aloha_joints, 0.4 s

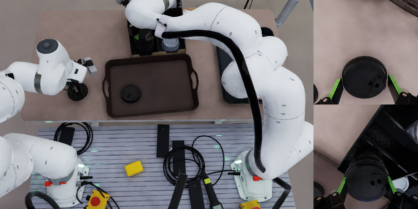R joints 33 34 13 -73 -8 107 1, 550 67 123, 0 0 -100, 71 -70 0, 75. L joints -14 -28 8 -168 6 141 48, 324 366 16, 0 0 -100, -85 -53 0, 87. Camera -174 29 1066, 37 -1 -93, -2 -100 1
[-0.250, -0.487, 0.132, -2.930, 0.106, 2.464, 0.841, 1.00, 0.576, 0.586, 0.224, -1.267, -0.133, 1.866, 0.016, 0.86]

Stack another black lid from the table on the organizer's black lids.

[-0.252, -0.473, 0.136, -2.932, 0.110, 2.481, 0.848, 0.77, 0.576, 0.587, 0.220, -1.300, -0.133, 1.900, 0.017, 1.00]
